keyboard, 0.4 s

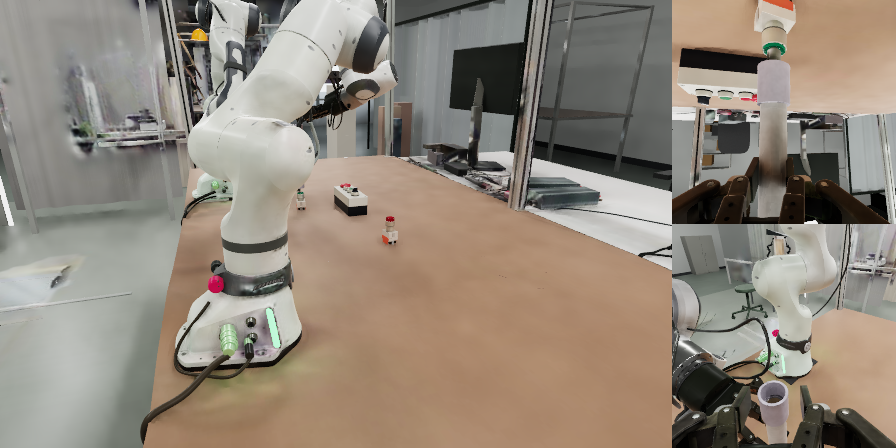R -109 134 1460, -80 42 43, 47 -1 88, 51. L -137 268 1464, 80 30 51, -54 0 84, 27. Camera 454, 0 33 94, 100 1 0

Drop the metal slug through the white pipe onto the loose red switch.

R> d20 f43 s10 z10 L> r6 x27
